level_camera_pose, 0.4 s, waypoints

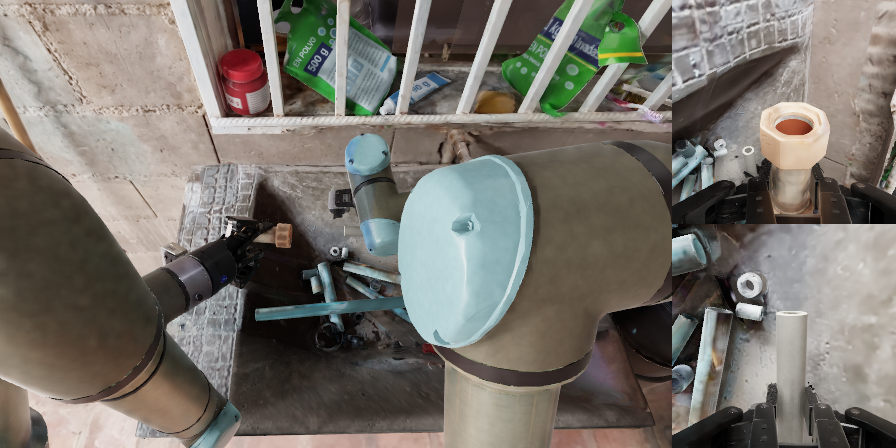R 104 813 492, 14 98 13, 2 -13 99, 23. L -121 656 385, 51 47 73, 4 -85 52, 33. Camera 892, 1 85 53, 100 -2 0
R526703373514598513502487599023 L470664346551547573504415552033

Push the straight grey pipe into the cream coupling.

R508672355513598513501487599000 L470664346551547573504415552000
